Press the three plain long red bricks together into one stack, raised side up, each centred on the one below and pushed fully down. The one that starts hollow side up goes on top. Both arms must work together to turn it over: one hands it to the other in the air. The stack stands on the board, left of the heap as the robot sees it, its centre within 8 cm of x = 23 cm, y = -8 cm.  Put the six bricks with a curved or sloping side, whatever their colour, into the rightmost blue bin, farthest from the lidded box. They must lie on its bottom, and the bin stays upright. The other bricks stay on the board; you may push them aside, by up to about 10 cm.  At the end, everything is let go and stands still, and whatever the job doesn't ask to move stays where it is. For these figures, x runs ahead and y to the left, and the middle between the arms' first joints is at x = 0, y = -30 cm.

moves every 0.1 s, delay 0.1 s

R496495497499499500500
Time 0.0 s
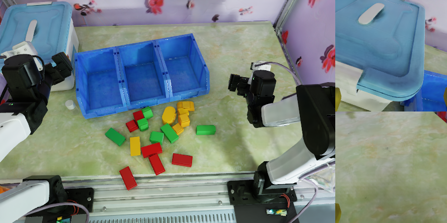C560 R573662378519542589598499479093 L404629368475533591591478534093

R492489495498499500500
R484483489493497500500
R476476486490495501500
R472476483486494501500
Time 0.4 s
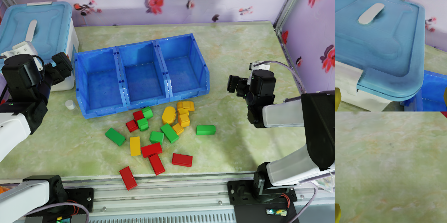C560 R569659374515547587599498484093 L404629368475533591591478534093

R471480481483494501500
R470490476479494500500
R470496472476495500500
R470497470476496499500
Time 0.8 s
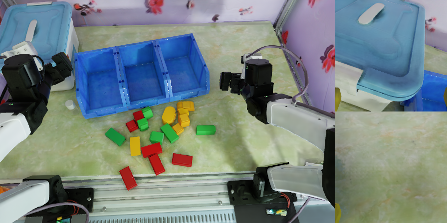C560 R558652370506559580600497495093 L404629368475533591591478534093

R470495470477496499500
R471494469478497499493
R472493470479497499493
R472495470479497498488
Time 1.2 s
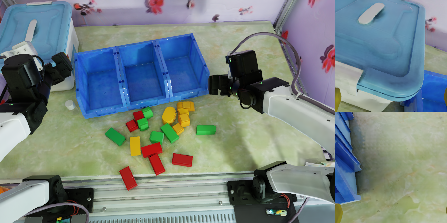C560 R547650363500573569600497504089 L404629368475533591591478534093

R472499471478497497491
R471503470477497497487
R470503470477497497491
R469503470477497498487
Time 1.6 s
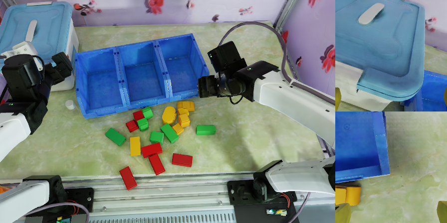C560 R536649357497584554599496512073 L404629368475533591591478534093

R468503470477496498491
R468505469477496498492
R468507469476496498500
R470509470477496498500
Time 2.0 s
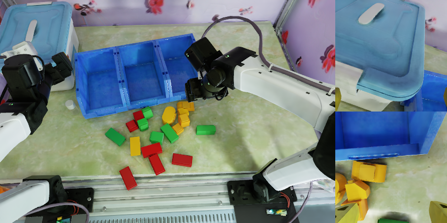C560 R524650350496593536598497519060 L404629368475533591591478534093

R473510472478497498500
R483507476483498498500
R488508479486499497500
R492509482488499497500
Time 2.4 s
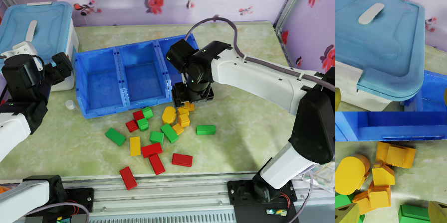C560 R514654345495598520597500525059 L404629368475533591591478534093

R492509485489500498500
R495510488492500498500
R498508490494501499500
R499508492496501499500
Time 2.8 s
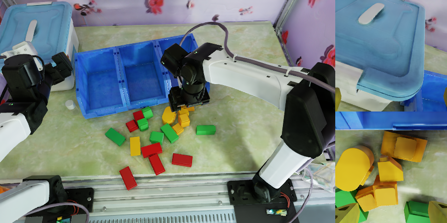C560 R512657343496599515597500526059 L404629368475533591591478534093

R500510492496501499500
R501513492496501498500
R501515491496500498500
R500514492496500498500
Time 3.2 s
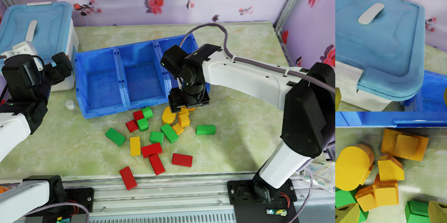C560 R513658343497599514597500525059 L404629368475533591591478534093

R500512493496500498500
R500509494496501498500
R501508493497501498500
R501507493497501499500
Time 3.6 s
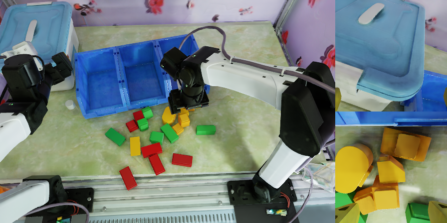C560 R512660343497599513597499526059 L404629368475533591591478534093

R501506493497500499500
R501505493497500499500
R501504494497500499500
R501504495497500499500
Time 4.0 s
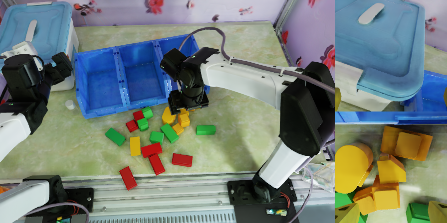C560 R512660342497599513597500526059 L404629368475533591591478534093

R502504496
R502502497
R501501498
hold
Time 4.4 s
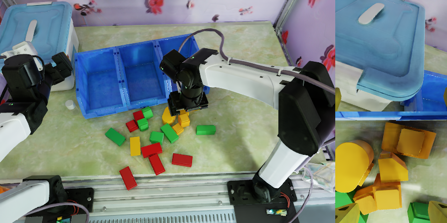C560 R512661341497599511597500525059 L404629368475533591591478534093

hold
R500505495500498499500
R499510491500496499500
R499509492500496499500
R497508496502496501500
R495506500503497502500
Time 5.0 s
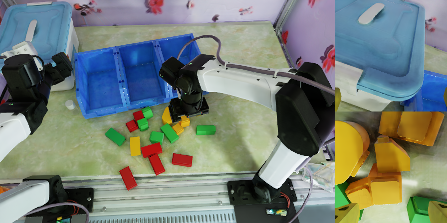C560 R513665337500600508596498528059 L404629368475533591591478534093

R495507500503496502500
R494505502503497503500
R495505504503497503500
R495505505504498503500
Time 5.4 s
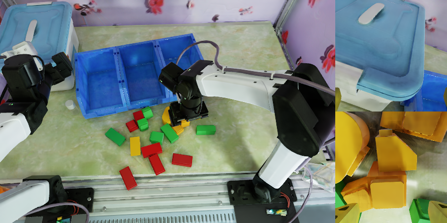C560 R513668336500600507596498529059 L404629368475533591591478534093

R495502505503498502500
R495503505503498502500
R495503506503498502500
R496503505503498502500
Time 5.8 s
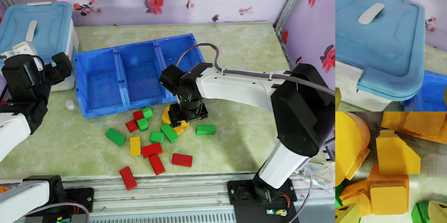C560 R513670336499600509596499529059 L404629368475533591591478534093

R497502505502498501500
R497500505502498501500
R497500505502498501500
R497499505502498501500
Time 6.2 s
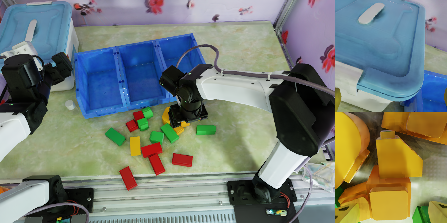C560 R513670336499600508596499529059 L404629368475533591591478534093

R497499505502498501500
R497499504
R498499503
R499499502
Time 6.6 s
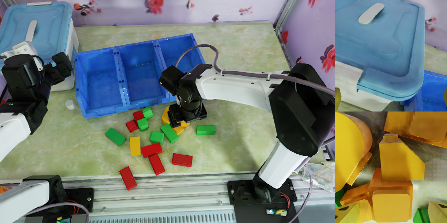C560 R512670336498600509595499531059 L404629368475533591591478534093

R499499502
R499499501
hold
hold
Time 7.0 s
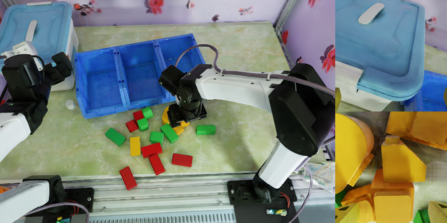C560 R512670336498600510595499531059 L404629368475533591591478534093

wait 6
R499499501500500500460
R500499501500500500460
R500499501500500500462
R500497501501500500470
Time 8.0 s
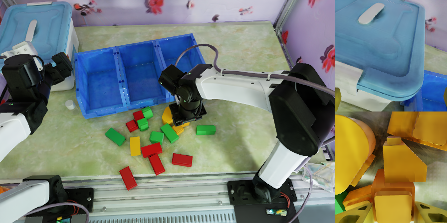C560 R512670337497599510595500531031 L404629368475533591591478534093

R499496501501500500470
R500496501501500500470
R506495502
R513494504501501500490
R522494505
R531493504
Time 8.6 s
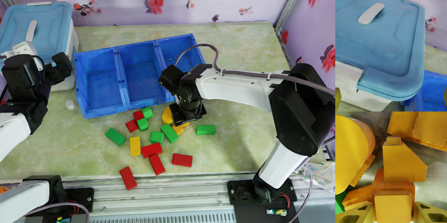C560 R513670338497599510595499531031 L404629368475533591591478534093

R537493502
R535493501
R525494500
R521496499
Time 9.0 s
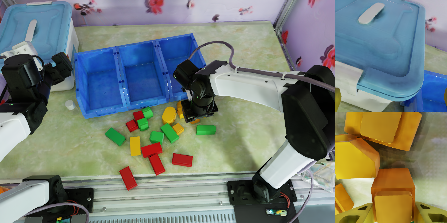C560 R523669340498599510596499529031 L404629368475533591591478534093

R519497498
R519496497
R517496498
R515496498
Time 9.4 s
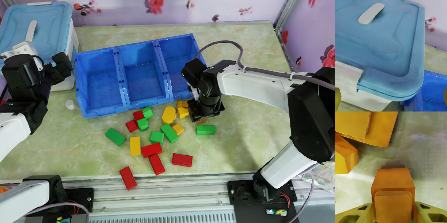C560 R527670340499600510595498530031 L404629368475533591591478534093

R514497497
R513497497
R512497497
R512497497
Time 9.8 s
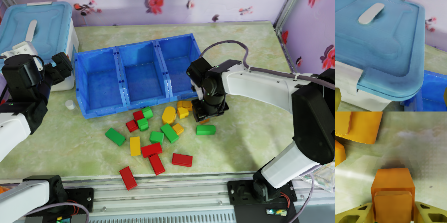C560 R530670340499600509595498531031 L404629368475533591591478534093

R511497497
R508496497
R505496498
R504496497
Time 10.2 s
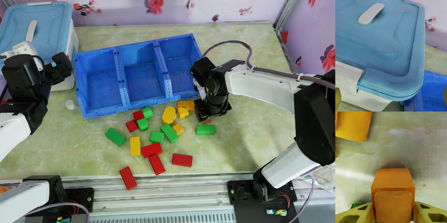C560 R532670340500600509595498531031 L404629368475533591591478534093

R504496497
R504496497
R504497498
R502498499
